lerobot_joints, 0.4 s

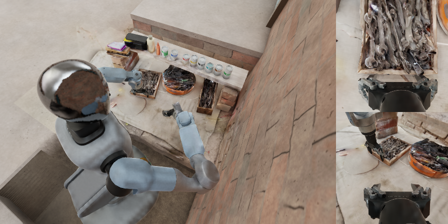R joints 0 61 -57 89 45 -25 -18, 470 141 143, 16 73 -67, 98 -17 5, 87. L joints 29 -27 26 -88 -134 19 -61, 416 428 12, 13 11 -98, 65 -76 0, 104. Camera 36 -417 1273, 31 41 -86, 79 -61 0
{"right_j1.pos": 0.1, "right_j2.pos": 60.6, "right_j3.pos": -57.2, "right_j4.pos": 88.6, "right_j5.pos": 45.2, "right_j6.pos": -24.9, "right_j7.pos": -17.9, "right_grip.pos": 84, "left_j1.pos": 28.6, "left_j2.pos": -27.1, "left_j3.pos": 25.7, "left_j4.pos": -88.5, "left_j5.pos": -133.8, "left_j6.pos": 19.3, "left_j7.pos": -60.9, "left_grip.pos": 100}

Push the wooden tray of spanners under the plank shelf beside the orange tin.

{"right_j1.pos": 0.1, "right_j2.pos": 60.6, "right_j3.pos": -57.2, "right_j4.pos": 88.6, "right_j5.pos": 45.2, "right_j6.pos": -24.9, "right_j7.pos": -17.9, "right_grip.pos": 83, "left_j1.pos": 25.6, "left_j2.pos": -28.2, "left_j3.pos": 25.1, "left_j4.pos": -82.9, "left_j5.pos": -132.0, "left_j6.pos": 22.9, "left_j7.pos": -59.9, "left_grip.pos": 100}
